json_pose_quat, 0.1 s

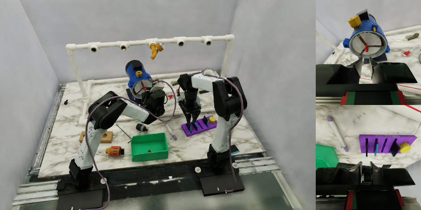R 247 -238 98, 1 0 -100, 25 -97 0, 23. L 418 -16 156, 98 21 -2, 20 -93 -31, 24. Camera -425 22 886, 71 -9 -70, -12 -99 0
{"right": {"position": [0.247, -0.238, 0.098], "rotation": [0.000, -0.992, -0.127, -0.005], "gripper": 0.023}, "left": {"position": [0.418, -0.016, 0.156], "rotation": [0.183, -0.712, 0.034, -0.677], "gripper": 0.024}}

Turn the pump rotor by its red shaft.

{"right": {"gripper": 0.022}, "left": {"position": [0.427, -0.019, 0.163], "rotation": [0.177, -0.708, 0.027, -0.683]}}
